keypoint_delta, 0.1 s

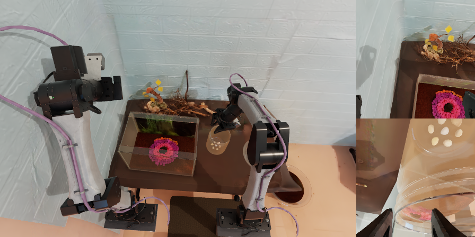R 169 781 457, -44 89 -7, 29 7 -96, 35. L -235 457 417, -3 69 72, 100 -1 5, 90. Camera 914, 0 84 55, 100 0 0

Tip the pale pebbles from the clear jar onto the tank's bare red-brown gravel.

R498511505498498514500503506 L500500500500500500500500500
